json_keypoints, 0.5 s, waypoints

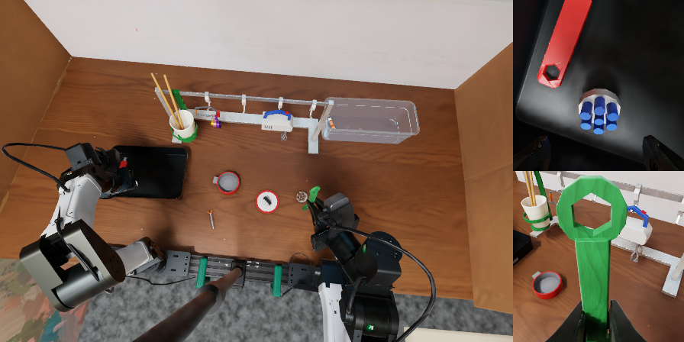R 162 -166 295, 80 49 -35, 52 -85 0, 13. L 226 394 77, 30 13 -95, 41 -91 0, 55. Camera 17 -44 871, 34 2 -94, 10 -100 1
{"right": {"points": [66.4, -225.1, 336.3, 153.5, -151.9, 294.7, 170.7, -179.9, 294.6]}, "left": {"points": [190.9, 377.9, 190.1, 241.5, 359.8, 76.4, 211.2, 428.1, 76.7]}}

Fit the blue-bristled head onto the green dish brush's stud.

{"right": {"points": [66.3, -225.1, 336.3, 156.8, -157.4, 294.8, 167.3, -174.4, 294.7]}, "left": {"points": [203.4, 386.5, 137.3, 249.5, 363.5, 22.7, 221.9, 432.7, 21.9]}}
